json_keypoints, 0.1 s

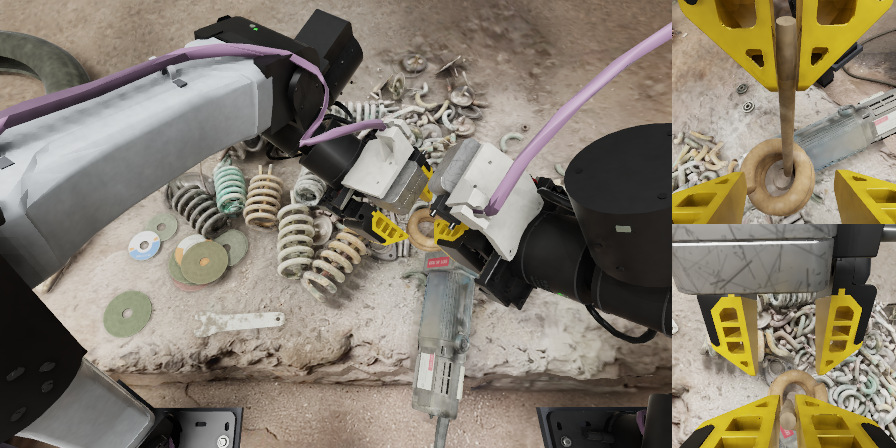R 201 -34 263, 57 50 -65, 79 -54 28, 7. L 235 -7 219, -37 -79 -49, -79 54 -27, 46. Camera 40 77 582, 45 0 -89, 0 -100 0
{"right": {"points": [132.0, -94.8, 340.7, 190.0, -27.1, 259.2, 211.5, -41.6, 266.9]}, "left": {"points": [279.0, 87.8, 278.3, 208.4, 11.2, 210.1, 260.9, -24.7, 228.3]}}

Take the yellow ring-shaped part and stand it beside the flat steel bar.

{"right": {"points": [131.9, -94.5, 340.8, 192.8, -28.9, 260.2, 208.7, -39.7, 265.9]}, "left": {"points": [272.8, 75.3, 271.9, 203.1, -1.6, 203.3, 255.6, -37.0, 221.1]}}
